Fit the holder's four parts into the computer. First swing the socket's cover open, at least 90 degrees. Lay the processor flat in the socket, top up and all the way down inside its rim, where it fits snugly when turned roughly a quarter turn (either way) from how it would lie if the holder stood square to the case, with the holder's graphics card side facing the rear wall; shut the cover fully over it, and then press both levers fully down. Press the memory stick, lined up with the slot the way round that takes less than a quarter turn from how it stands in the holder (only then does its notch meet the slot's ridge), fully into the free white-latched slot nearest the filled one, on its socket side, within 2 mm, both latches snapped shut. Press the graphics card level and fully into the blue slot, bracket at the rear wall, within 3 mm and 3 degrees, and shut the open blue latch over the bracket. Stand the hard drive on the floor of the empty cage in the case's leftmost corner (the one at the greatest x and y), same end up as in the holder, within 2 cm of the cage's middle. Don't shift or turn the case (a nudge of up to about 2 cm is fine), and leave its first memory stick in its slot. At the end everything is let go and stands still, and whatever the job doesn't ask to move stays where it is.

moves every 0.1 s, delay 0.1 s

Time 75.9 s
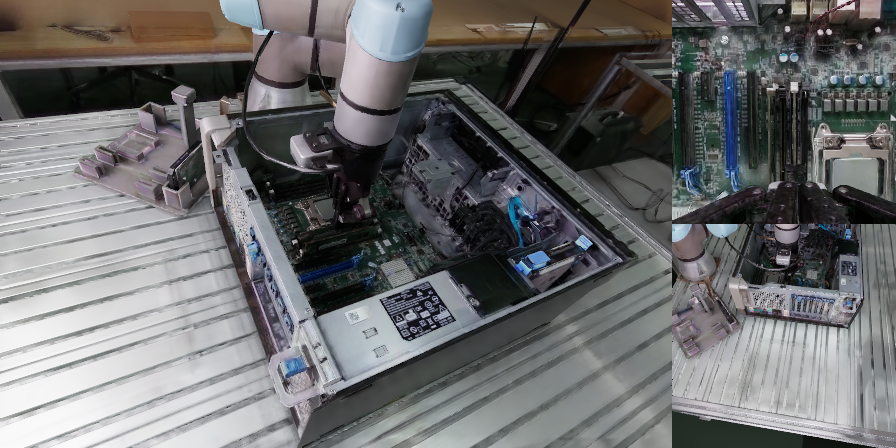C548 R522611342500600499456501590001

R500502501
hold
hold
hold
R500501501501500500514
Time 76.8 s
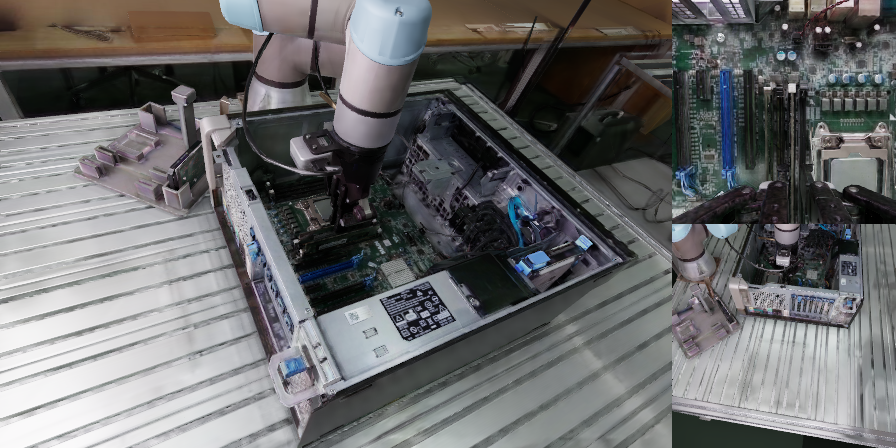C548 R522611343500600500456500590013

R509491507
R519494513
R525497518
R521501515
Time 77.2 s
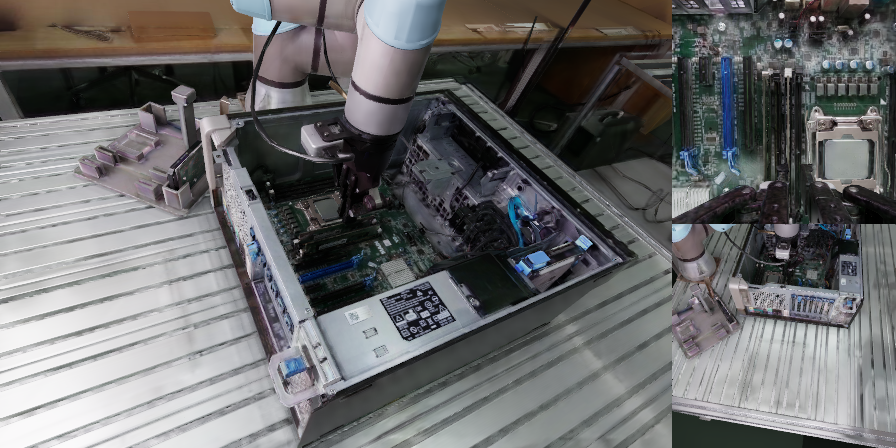C548 R526608346500600500456500590013

R513503510
R505504503
R502504502
R500503500
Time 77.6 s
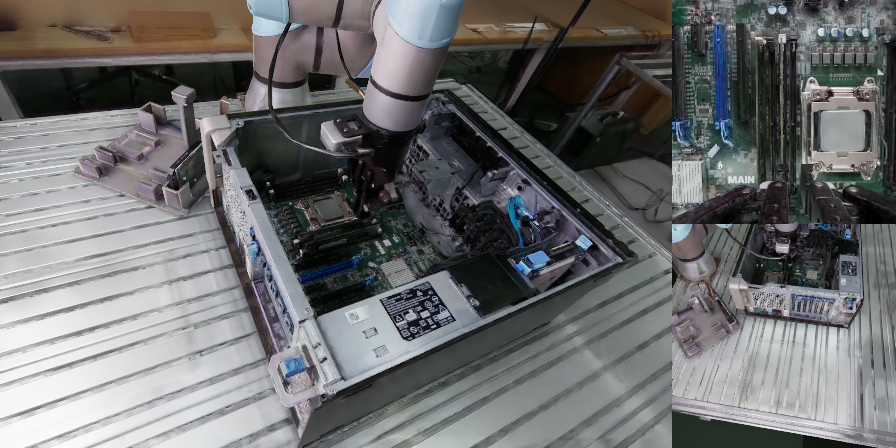C548 R530610349500600500456500590013

R500503500
R500502501
R500502501
R498498501
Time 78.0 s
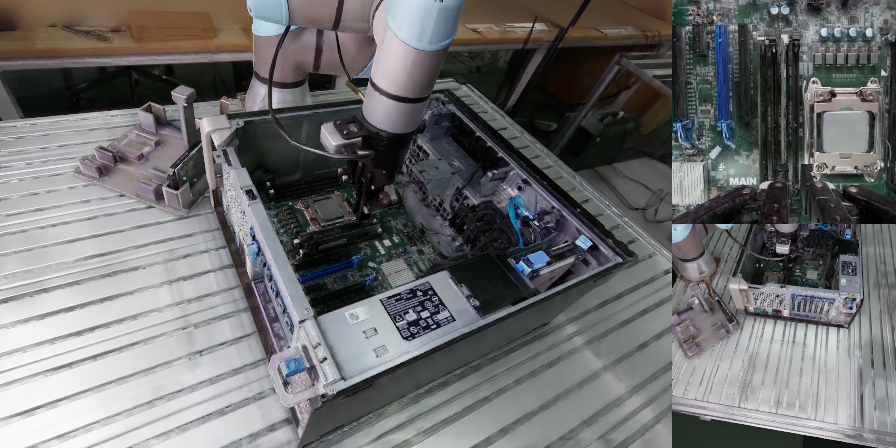C548 R530610349500600499456501590012

R496494500
R481494493
R468496484
R457499478
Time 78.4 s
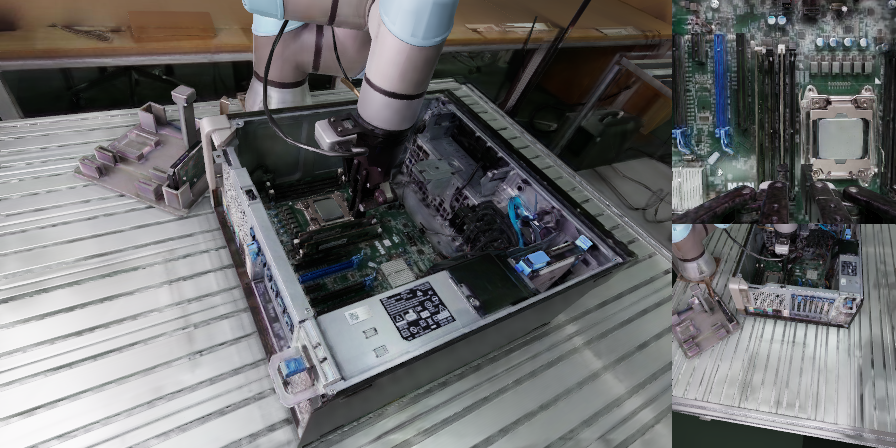C548 R526609347500600500456500590013

R456499478
R466501482
R477502488
R491503494
